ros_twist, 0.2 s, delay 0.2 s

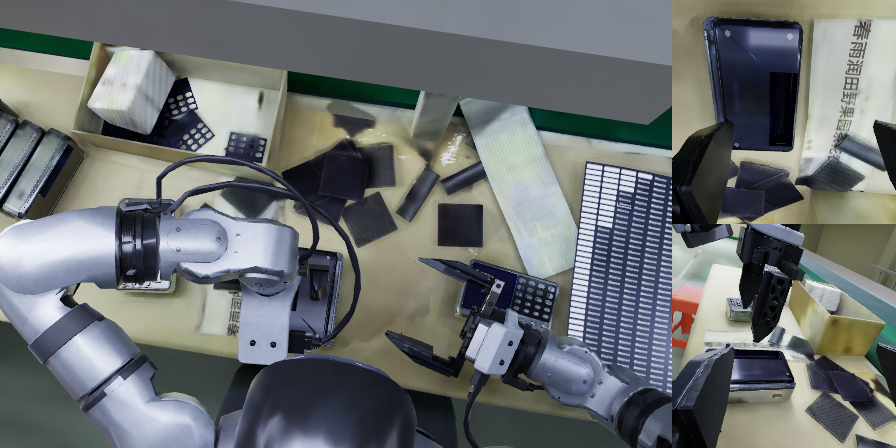R 173 -55 132, 25 97 -1, 94 -24 25, 79. L 167 90 85, -8 0 -100, -8 100 0, 79. Camera 94 12 935, 18 3 -98, 16 -99 0

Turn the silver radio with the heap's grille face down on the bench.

right_twist: {linear: {x: 0.000, y: 0.000, z: 0.000}, angular: {x: 0.00, y: 0.00, z: 0.00}}
right_gripper: {position: 0.080}
left_twist: {linear: {x: 0.099, y: 0.045, z: -0.014}, angular: {x: -0.11, y: -0.28, z: -0.01}}
left_gripper: {position: 0.080}
